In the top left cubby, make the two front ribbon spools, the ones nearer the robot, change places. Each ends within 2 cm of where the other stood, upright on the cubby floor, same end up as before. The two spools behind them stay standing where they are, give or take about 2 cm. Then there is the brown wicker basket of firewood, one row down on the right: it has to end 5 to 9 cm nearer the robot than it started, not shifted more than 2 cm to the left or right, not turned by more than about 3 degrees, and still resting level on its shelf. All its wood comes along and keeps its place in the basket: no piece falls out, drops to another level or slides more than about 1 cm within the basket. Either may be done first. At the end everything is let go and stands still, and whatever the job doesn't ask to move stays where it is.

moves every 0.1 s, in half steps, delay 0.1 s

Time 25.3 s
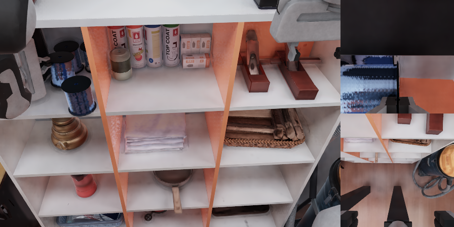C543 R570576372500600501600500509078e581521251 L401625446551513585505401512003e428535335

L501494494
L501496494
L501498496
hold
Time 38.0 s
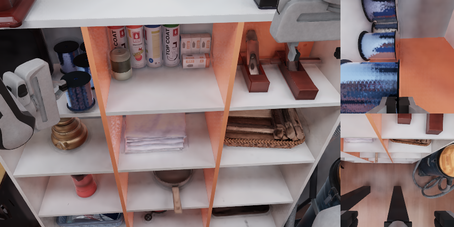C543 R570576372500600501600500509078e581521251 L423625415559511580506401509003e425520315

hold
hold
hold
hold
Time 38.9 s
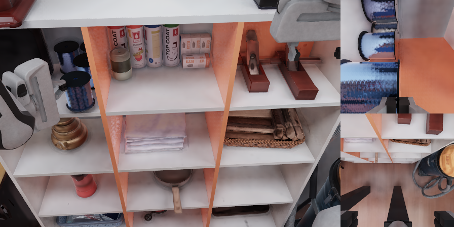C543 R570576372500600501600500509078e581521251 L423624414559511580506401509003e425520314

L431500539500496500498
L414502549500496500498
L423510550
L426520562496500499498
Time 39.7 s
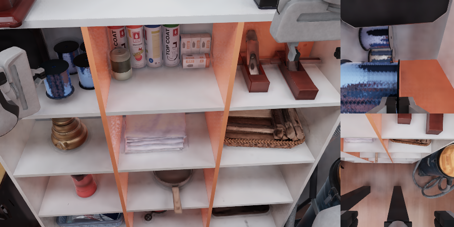C543 R570576372500600501600500509078e581521251 L406620423552510585507400507003e423522318

L474532593495502497498
L482534592
L488538583493500497498
L491538574493500497498
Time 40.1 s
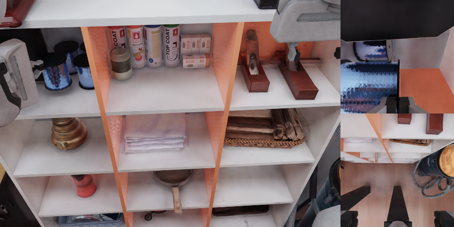C543 R570576372500600501600500509078e581521251 L402620434551510586507401507003e425527326

L492538566493500497498
L493536558493500497498
L491534548493500497498
L492540538488500500498e495532535
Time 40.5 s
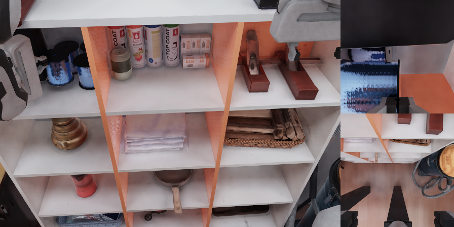C543 R570576372500600501600500509078e581521251 L402620440550510586507401508003e427530329

L493546531482502503498
L492548526480502503498
L495548521479504505498
L497550519477506506498
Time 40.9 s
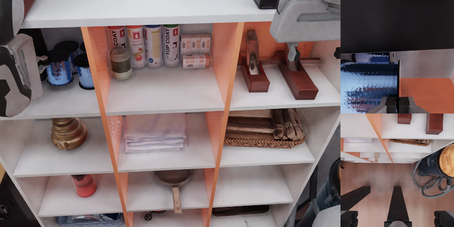C543 R570576372500600501600500509078e581521251 L401622443547516587509401513003e427531330

L498546516481508505498
L501540518484508502498
L503536518488508502498
L502536516490508500498
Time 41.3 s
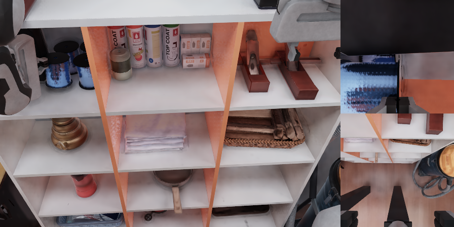C543 R570576372500600501600500509078e581521251 L400624443546521586512402518003e427531330

L502536516490508500498
L502536516490508500498
L500534516492506499498
L498528512494504499498
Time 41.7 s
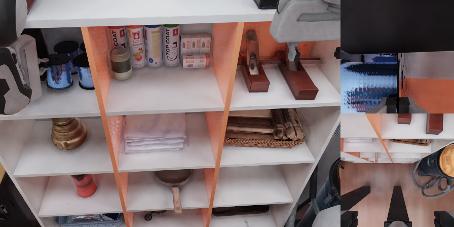C543 R570576372500600501600500509078e581521251 L401625444548523585512403520003e428532332

L497518507
L498512498
L499510494
L501508492
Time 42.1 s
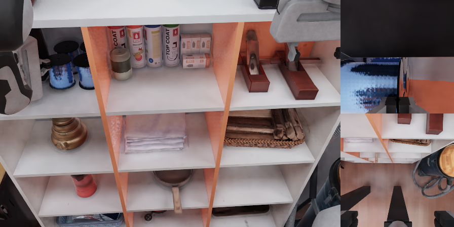C543 R570576372500600501600500509078e581521251 L400627446549524584512403521003e428534334

L503508493
L503506493
L503506493
L503504495
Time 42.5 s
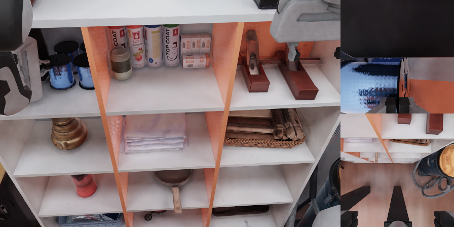C543 R570576372500600501600500509078e581521251 L400628446549525583512403522003e427534334

L503502495
L503500495
L501498496
L501498496
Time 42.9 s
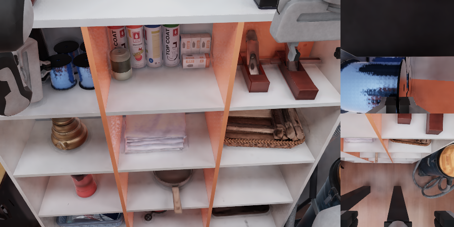C543 R570576372500600501600500509078e581521251 L400629446549525583512403522003e427534334

L501496496
R503524506502492500500 L501496496502500502530
R506550511502484498500 L502496498502500502530
R511576519504476497493 L502496498502500502525
R514594524505472495493 L500492500
R517602530505468493500 L498490500
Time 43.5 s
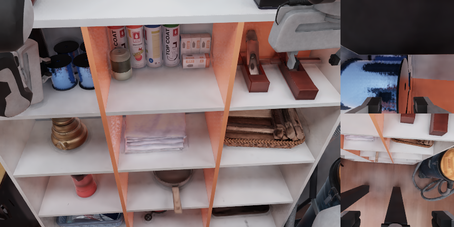C543 R570582372500600502599500515070e582521252 L401630445549526583512403523034e428534334

R517604532505466493500 L498490500
R515604532505466493500 L498490500
R513602532505466493500 L498490500
R508574527503474495500 L498490500
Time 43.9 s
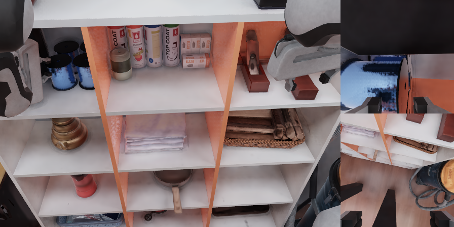C543 R573597375502600506595496530070e582519256 L401630445549526583513403522034e428534334

R508574527503474495493 L498490500
R510576529503472495493 L498492500
R513588530505468493500 L500492500
R510572525503476495505 L500496500
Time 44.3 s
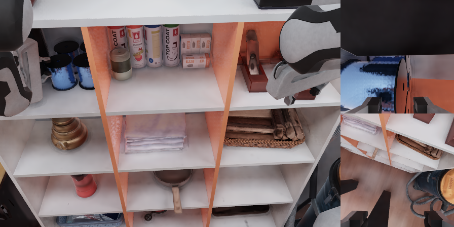C543 R574608378503600508591494542059e583517262 L400629445549525583513403522034e427534334

R508578525503476495500
R508582529503472493500
R511592531505468493500
R508576525501476496500
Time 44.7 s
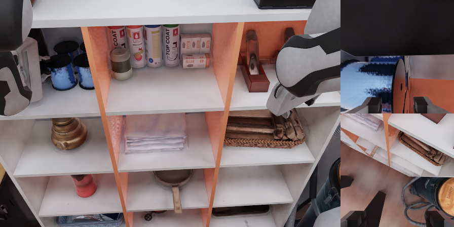C543 R576619381504599511585491552061e582514270 L400628445549525583513403521034e427534334

R508582527501476496493
R508584529503472495493
R511594533505468493500
R508578525501476496505
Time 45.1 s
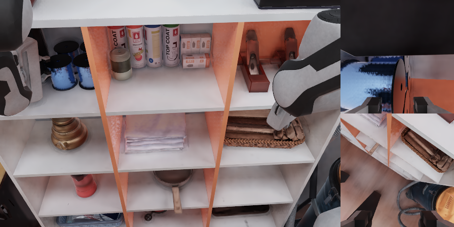C543 R577628383504599513579489560049e582512280 L400628445549525583513403521034e427534334

R508584525501474496496 L494498489
R510586529503472493500 L486494478498498498500
R513594534505468493500 L481490467
R510578529503476495505 L485490470
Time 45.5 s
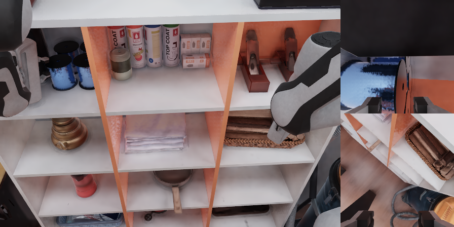C543 R578639385505599515570486570045e581511294 L400629444549525583513403522034e427534334

R515584530501476496500 L488486463
R518588536503474493496 L489484457498500502500
R520596541505470493500 L488482449
R520578537503478493500 L491484457
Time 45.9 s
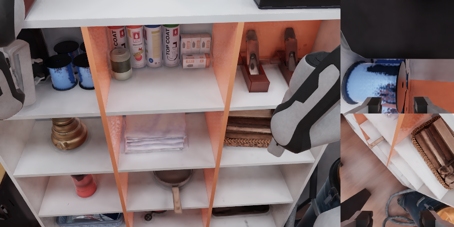C543 R579652387504598518559483579043e580514311 L396627440547525585511403522034e426531331

R518586538501478496500 L494480446498496502520
R512592541503474493500 L494478434498492502520
R511600545505468493500 L494476422497488505512
R510584537503474493500 L498478436497490505500
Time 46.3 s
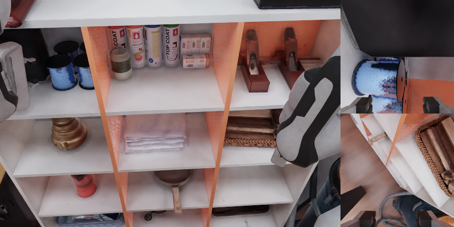C543 R581662390504598520550481584041e579520326 L394626433544525586510403523054e425527326

R510590541505474493496 L498472434498488502517
R513592545507472495500 L498470432500486502517
R513600549509468495500 L493470424500484502510
R514582540505474495500 L495472442500486502500
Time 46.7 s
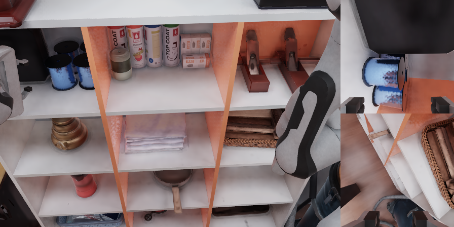C543 R582673393503597523540478589034e575529340 L393623423539527588509404525071e423521317

R513586549507474495496 L495474452502488502507
R513586559512472496500 L496474462502488502507
R512590567514468496500 L495478466503488504506
R512574555512474496505 L496482476503492504500
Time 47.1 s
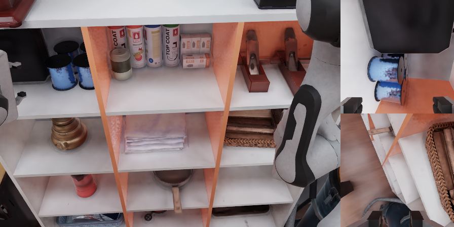C543 R583683398501596526529474592028e573540352 L392621415534527590507404526075e420517308

R512576563514476498500 L498484486503494504500
R511572573516476502500e519596560 L495486495
R513574587520474501500e533602558 L494488501
R513560571516478502500 L494490503
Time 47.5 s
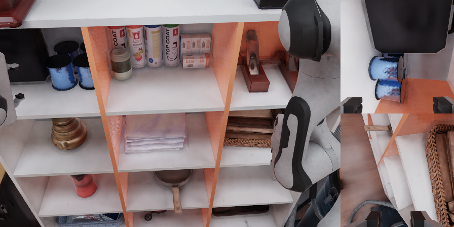C543 R584692405499595532519469593029e572551360 L392620413532526591507404526075e418516305

R512556579519482505500 L494490503
R509552588521484507500 L496490503
R505552600526482508500 L496490503
R502544581519486507500 L498492502
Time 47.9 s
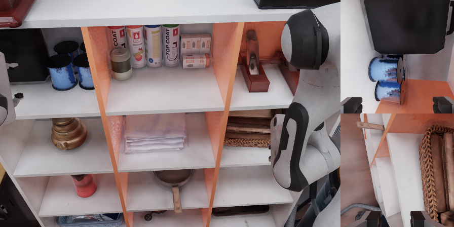C543 R586698413496593538512463592029e577560365 L392620413531527591508404525075e418516304

R504540580522488509500 L498496502
R508534578521492507500
R506530578521494507500
R505528574519494505500
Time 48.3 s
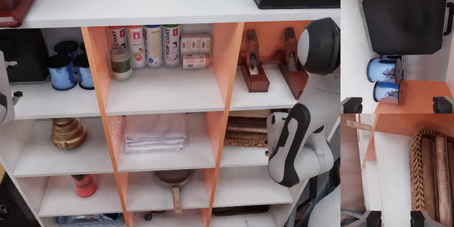C543 R586702424489589545507455589029e588567367 L392619413530526592508403525075e418516303

R504526564517496505500
R503522548515496504500
R500520540513496504500
R501518536513496504500
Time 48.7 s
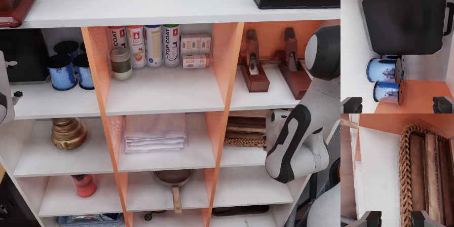C543 R586704431486586550506451587029e593572368 L392619413530526592508403525075e418516303

R503518536512496502500
R505516536512496502500
R505518536510496502500e536540501
R503516536511496504500e538540498
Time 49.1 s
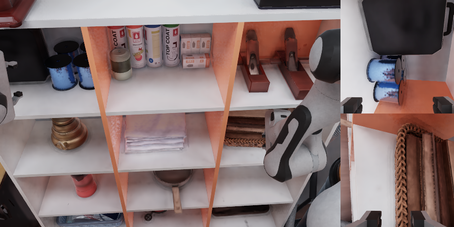C543 R586705434484584552505448585029e595575368 L392619413530526592508403525075e418516303

R505516532510498502500
R506516525508500501500
R505514519e520526499
R500512516e518522499
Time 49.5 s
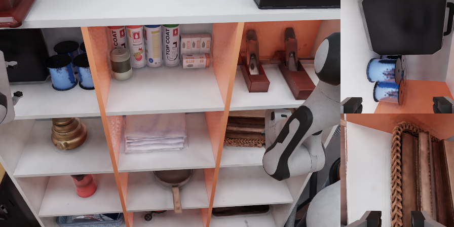C543 R586706436483583554505446584029e598577368 L392619413530526592508403525075e418516303

R502512516
R506512513
R506512511
R505508509
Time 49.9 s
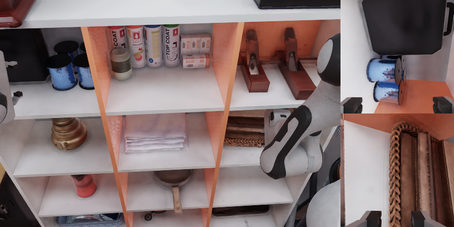C543 R586707437483582555505445583029e600578368 L392619413530526592508403525075e418516303

R501504506
R499500504
hold
hold
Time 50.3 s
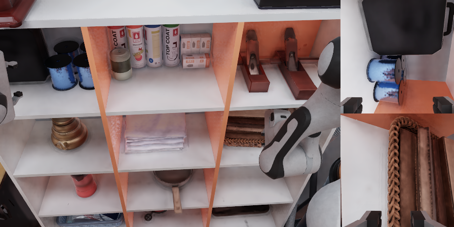C543 R587708439483581556505444583029e601580368 L392619413530526592508403525075e418516303

hold
hold
hold
hold
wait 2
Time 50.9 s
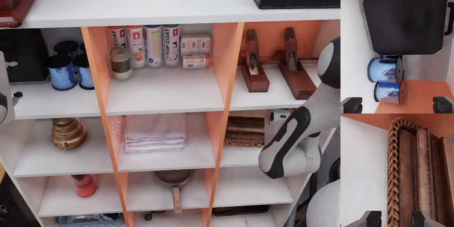C543 R587708439483581556505444583029e601580368 L392619413530526592508404525075e418516303

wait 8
R496512501
R493524505
R493528507
R490534512
R489538518e507540503
R489538524e507542503
R489534522
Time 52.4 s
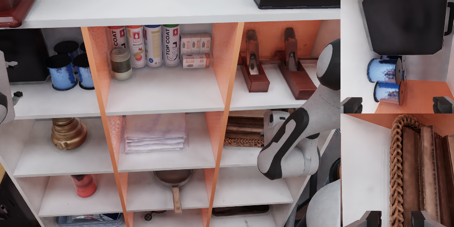C543 R587709438483582555505444583029e601581368 L392619413530526592508404525075e418516303

R493532523
R499530522
R500530524
R498530525
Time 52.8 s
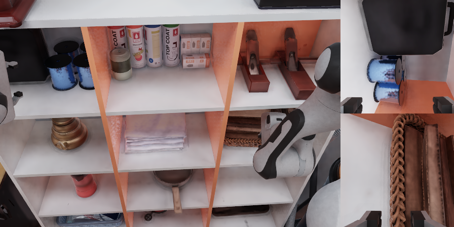C543 R585712440483581556504444583029e601585368 L392619413530526592508404525075e418516303

R497526523500500502494
R499524518500500502494
R498520516500500502495
R500518514500500502505
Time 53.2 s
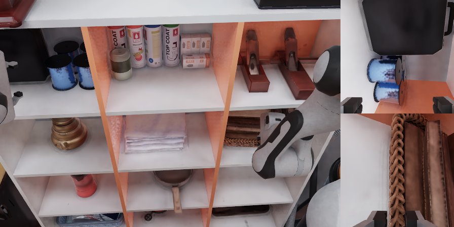C543 R585714441483581556504444583020e601586368 L392619413530526592508404525075e418516303

R500516512
R500516512
R500514510
R499510508500500502494
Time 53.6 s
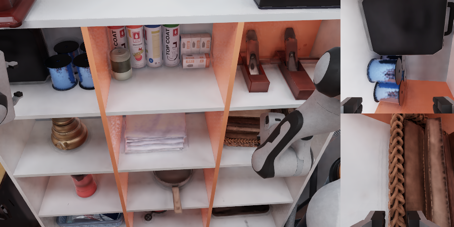C543 R585715442483582555505444583022e601587368 L392619413530526592508404525075e418516303

R499506504500500502494
hold
hold
R497498496
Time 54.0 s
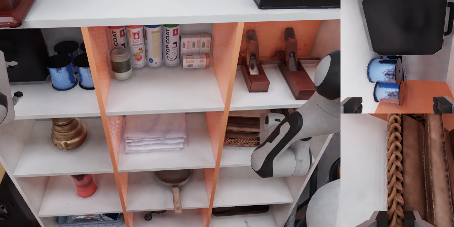C543 R585716443483581556506444583014e602589368 L392619413530526592508404525075e418516303

R498496498
R498496498
R500496498500498500486
R500496498500500500486
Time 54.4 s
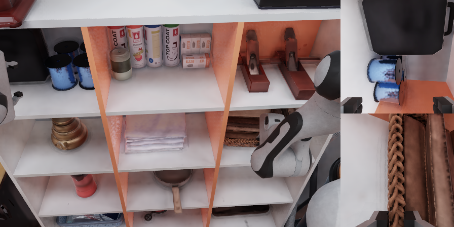C543 R585716443483581556506444583012e602590368 L392619413530526592508404525075e418516303

R500498498500500500490
R500498498500500500490
R500498498500500500490
hold
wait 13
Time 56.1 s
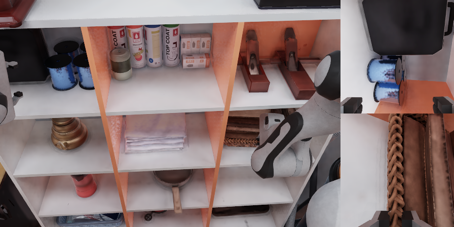C543 R585716443482581556505444583010e602590368 L392619413530526592508404525075e418516303

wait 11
R501496494498500498490
R500492490
R501490482496500499490
R503488477494500499490
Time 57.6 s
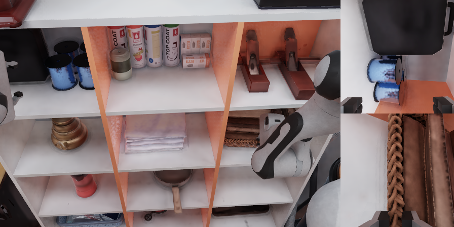C543 R585716442483581556505444583010e602589368 L392619413530526592508404525075e418516303

R502488473494500499490
R504488473492500499490
R502488475492500501490e515474494
R502488475494500501490e517476491
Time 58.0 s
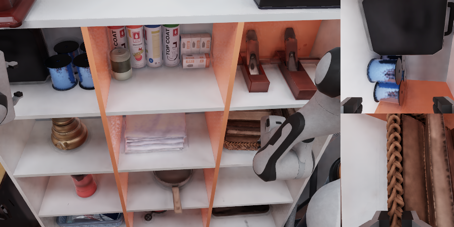C543 R585716438483583553505447585010e602587368 L392619413530526592508404525075e418516303

R505488477494500501490
R507488477494500499490
R507490477494500499491
R507490477492500499491
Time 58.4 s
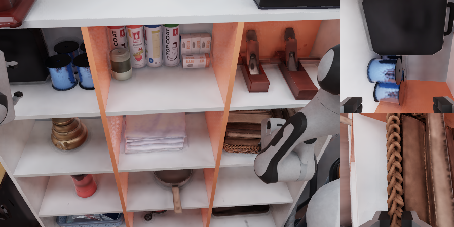C543 R585716434482584551506449586010e602585368 L392619413530526592508404525075e418516303

R508490474492500499491
R510490474492500499491
R510490474492500499491
R512490474492500499491
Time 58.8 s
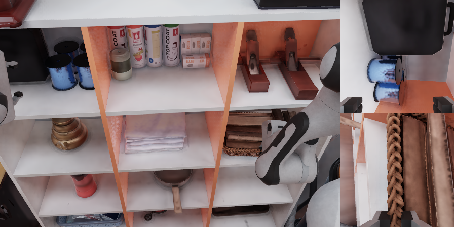C543 R584716430482585549506452587009e603583368 L392619413530526592508404525075e418516303

R512490474492500499491
R512490474492500499491
R512490474494500499491
R512492474494500499491
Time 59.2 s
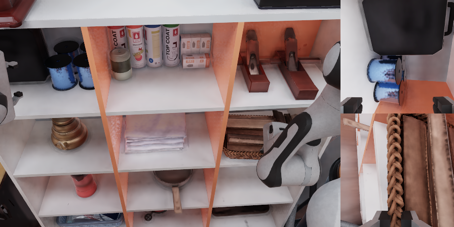C543 R585716426482587546506455589009e604581367 L392619413530526592508404525075e418516303

R511492478494500499491e526480488
R511492480494500499491e528482488
R509492495
R507494507
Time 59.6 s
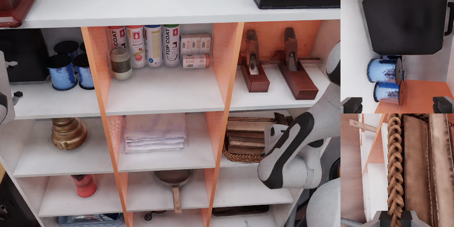C543 R585716422482588544506457590009e605580366 L392619413530526592508404525075e418516303

R505494519
R504496526
R503496532
R504496538
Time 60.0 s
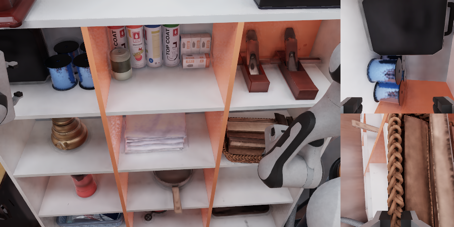C543 R586716422481589542506458591008e605579366 L392619413530526592508404525075e418516303

R504496538
R504498538
R504498538
R505496536
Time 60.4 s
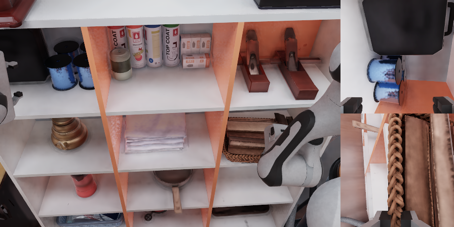C543 R585716422481589541506459591008e605579366 L392619413530526592508404525075e418516303

R505496536
R505496536
R507498533
R508498527
R507498517
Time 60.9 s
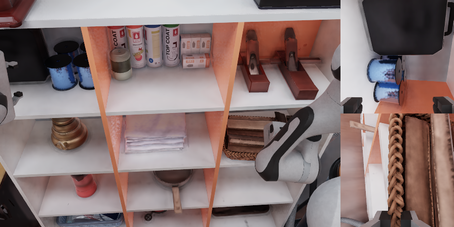C543 R585715425482590541507460591008e606579366 L392619413530526592508404525075e418516303

R503502508
R498504500
R496506499
R496504499
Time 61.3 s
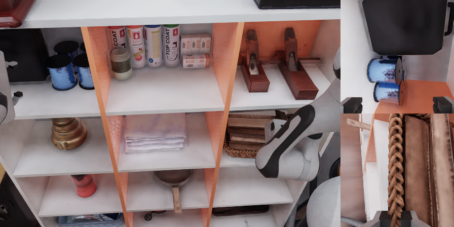C543 R587715427482589542506459591008e607579365 L392619413530526592508404525075e418516303

R498502498502500500523
R500498498502500500523
R504480489498500500521
R506470475492498501500
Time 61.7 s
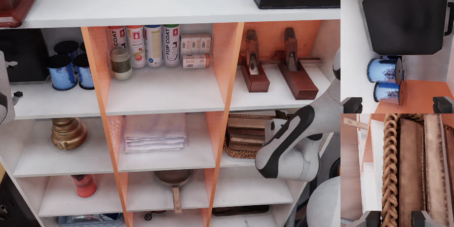C543 R587714428482588544506456590031e607579365 L392619413530526592508404525075e418516303

R510458458488498500500
R510446444484498500500
R502434423478498499528
R493430404470496501528
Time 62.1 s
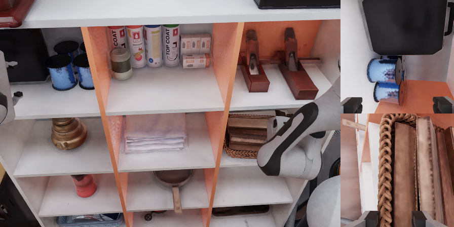C543 R588711428482588545507456589032e608577364 L392619413530526592508404525075e418516303

R489444403470496501534
R488458411474498502518
R490472423478500501510
R489484431478502501500
